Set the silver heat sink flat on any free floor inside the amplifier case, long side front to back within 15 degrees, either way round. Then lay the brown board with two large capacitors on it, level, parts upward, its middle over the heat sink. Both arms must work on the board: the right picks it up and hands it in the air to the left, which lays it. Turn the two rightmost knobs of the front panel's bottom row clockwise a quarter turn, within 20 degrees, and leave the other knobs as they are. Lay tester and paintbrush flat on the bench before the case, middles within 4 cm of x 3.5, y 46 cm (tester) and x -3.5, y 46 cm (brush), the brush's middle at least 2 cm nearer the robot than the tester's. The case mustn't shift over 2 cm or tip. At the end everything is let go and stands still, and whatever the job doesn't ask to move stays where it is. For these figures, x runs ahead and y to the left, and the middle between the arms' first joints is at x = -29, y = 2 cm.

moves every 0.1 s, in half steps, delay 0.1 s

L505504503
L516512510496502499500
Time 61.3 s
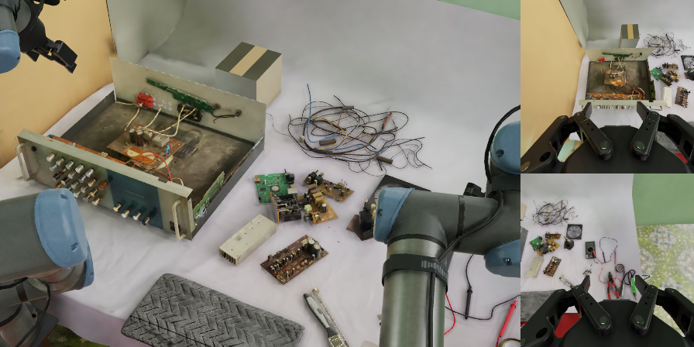C542 R605725468522589539587499451088 L398720580522587544589501455088

L537528521490504497500
L559546532483508496500
L584562538479508497500
L609578539476510499500
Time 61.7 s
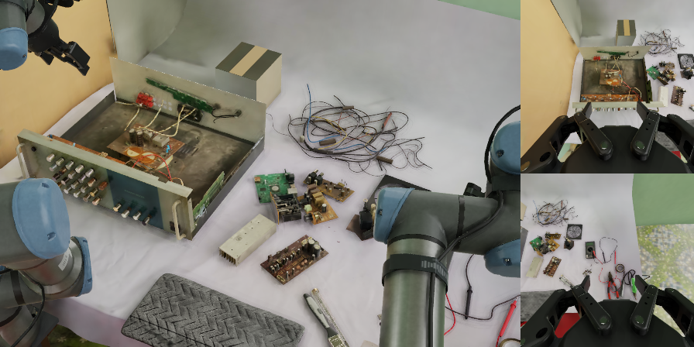C542 R605725468522589539587499451088 L406726584525589537588496452088

L638596530474512502500
L662614519475514506500
L682630500473512508500
L695644478476512514500
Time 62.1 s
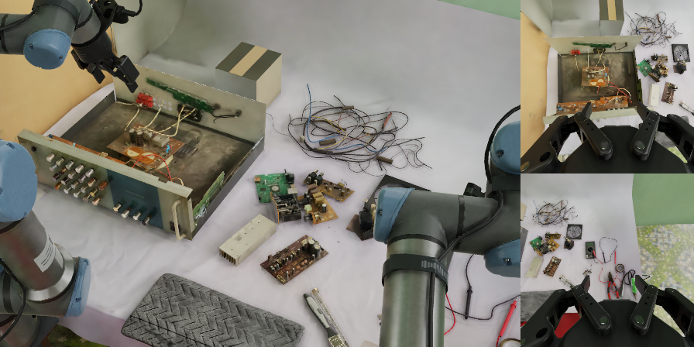C542 R605725468522589539587499451087 L431744589525595521584489447088

L701654451476512516500
L701662422481514519500
L689662398485514520500
L671658380489514522500
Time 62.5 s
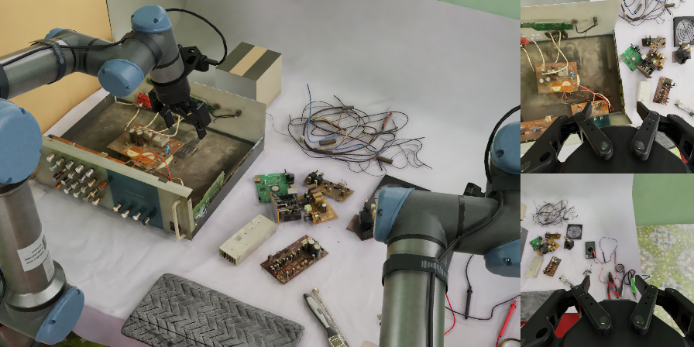C542 R605725468522589539587499451087 L467772579516599505581489442088

L645648374493512519500
L619632376496510517500
L591612388498508514500
L564586410500506512500
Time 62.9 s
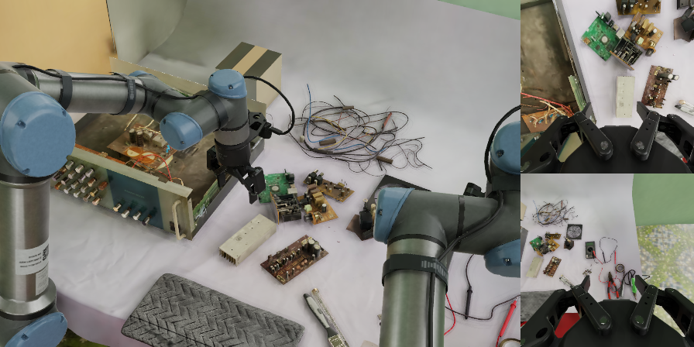C542 R605725468522589539587499451087 L493799557505600500577496437088

L538554444501504508500
L517524475
L503506495
hold
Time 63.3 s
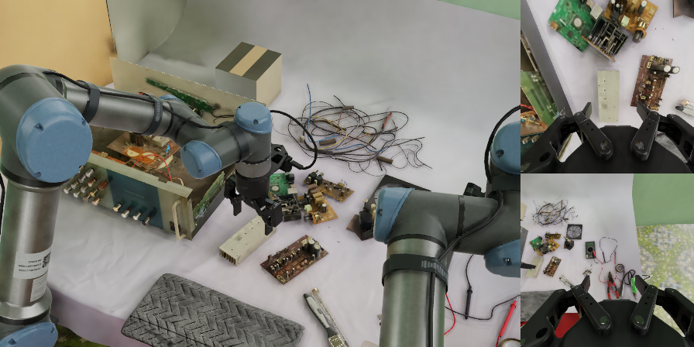C542 R605725468522589539587499451087 L499808547500600500576500435088

hold
hold
L496510503500500500485
L492520503500500500485
L490528503498500500485
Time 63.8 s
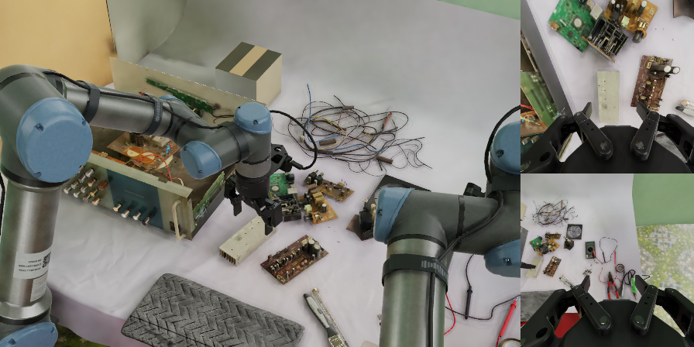C542 R605725468522589539587499451087 L499808547500600500576500435088

L490528503
L490528503
L490528503
L492528501
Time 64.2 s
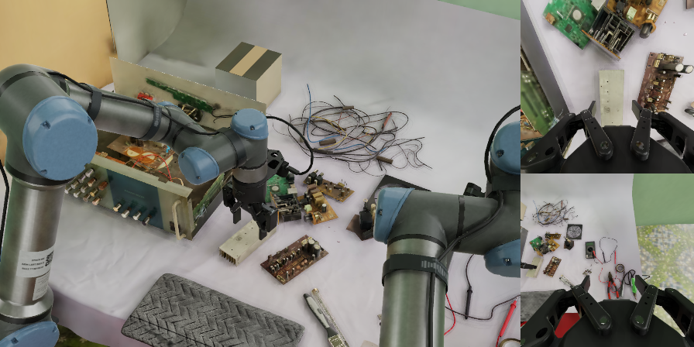C542 R605725468522589539587499451087 L498813548500600499576500435073

L496530501
L498530500
L498530500
L498522500
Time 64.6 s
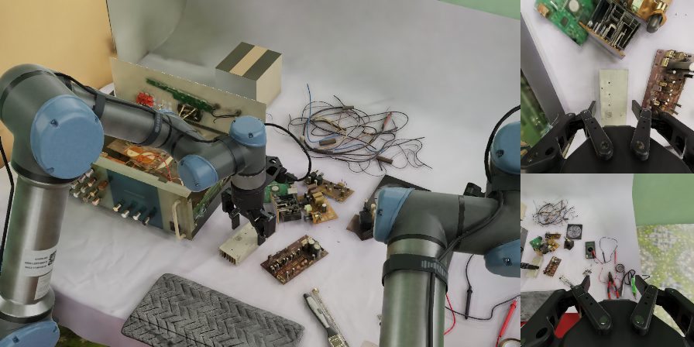C542 R605725468522589539587499451087 L497818548500600499576500435073

L500516498
L500508500
L500504498
L500502498500500500460
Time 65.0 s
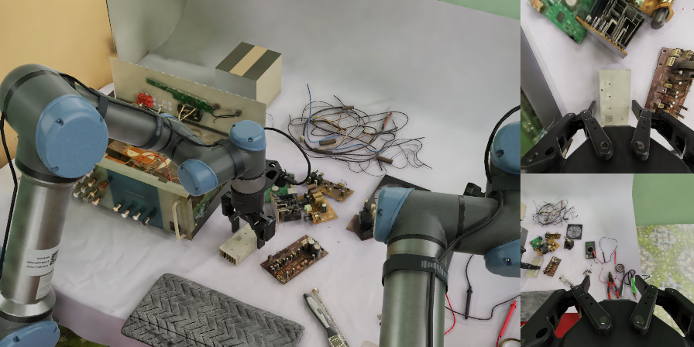C542 R605725468522589539587499451087 L497821548500600499576500435073

L500502498500500500460
L500502500500500500460
L500500500500500500460
L500502500500500500460
